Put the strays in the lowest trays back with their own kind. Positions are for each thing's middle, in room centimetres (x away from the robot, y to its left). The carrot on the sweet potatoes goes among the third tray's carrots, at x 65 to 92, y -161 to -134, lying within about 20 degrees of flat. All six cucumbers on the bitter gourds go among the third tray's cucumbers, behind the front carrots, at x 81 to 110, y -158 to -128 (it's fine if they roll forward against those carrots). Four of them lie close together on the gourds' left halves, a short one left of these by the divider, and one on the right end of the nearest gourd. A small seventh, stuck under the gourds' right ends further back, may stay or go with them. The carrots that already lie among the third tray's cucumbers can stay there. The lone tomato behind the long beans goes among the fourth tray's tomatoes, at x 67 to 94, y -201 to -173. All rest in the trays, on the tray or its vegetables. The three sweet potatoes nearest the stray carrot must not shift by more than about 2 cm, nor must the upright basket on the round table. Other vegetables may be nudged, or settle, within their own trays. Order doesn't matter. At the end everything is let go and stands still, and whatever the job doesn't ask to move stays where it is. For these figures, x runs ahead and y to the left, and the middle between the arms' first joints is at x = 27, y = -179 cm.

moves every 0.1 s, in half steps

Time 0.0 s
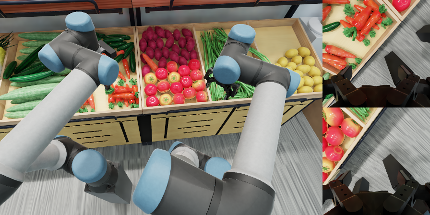C558 R562667371500600496572498430085 L434664379498600499573501432085

L504500509501504503500
L511502535500512507500
L523508573501526517500
L538516613501542524500
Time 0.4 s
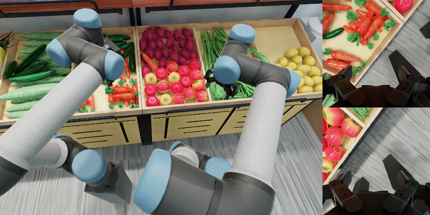C558 R562667371500600496572498430085 L437665387492600501566506425085

L559526644501554533500
L578538668500564538500
L598554680499570544500
L617572685495574546500
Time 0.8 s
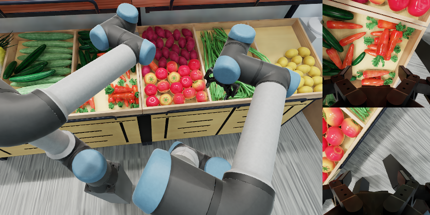C558 R562667371500600496572498430085 L451672417470595508529517406085

L632590678494574548500
L641602664494572548500
L641610641493568545500
L632608617493560542500
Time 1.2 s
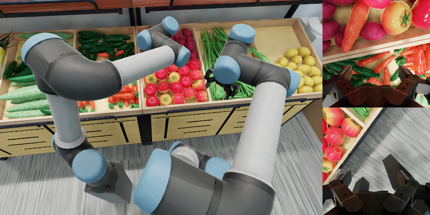C558 R562667371500600496572498430085 L473687443452585521486517402085

L614600589493550538500
L589582562496538530500
L557554537496524518500
L526528516496510510500
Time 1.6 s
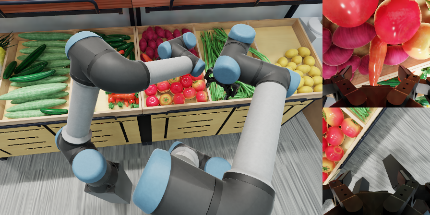C558 R562667371500600496572498430085 L491702457443576532459508409085

L505508503
L501504498
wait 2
L499504497
hold
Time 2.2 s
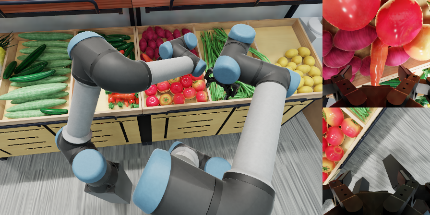C558 R562667371500600496572498430085 L491703457443575532458507409085

L496508500488500500485
L492512502478500498485
L489516503467500496472
L489518503467500496486
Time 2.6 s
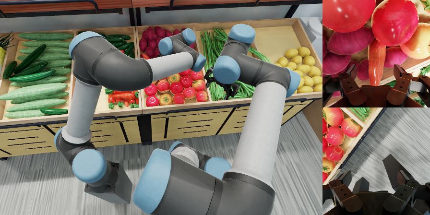C558 R562667371500600496572498430085 L490705457444580522458495409062

L486522503478500498483
L482526506488500500500
L478528505496500500495
L478528505494500499500
